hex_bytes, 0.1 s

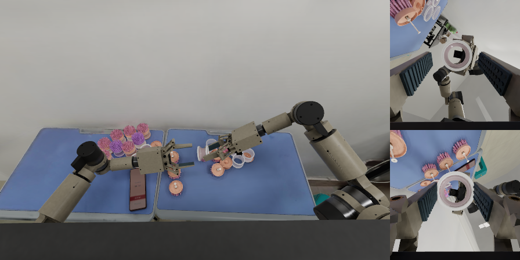R 45 562 323, -84 53 -12, -14 -42 -90, 47. L -12 573 321, 99 -4 12, -10 -80 60, 63. Base. Head 0 53. Camera 721, 0 80 60, 100 0 0

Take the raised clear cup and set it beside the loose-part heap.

8277E77C87FD8457B790480B7E77C683A80C82027A800800800800800
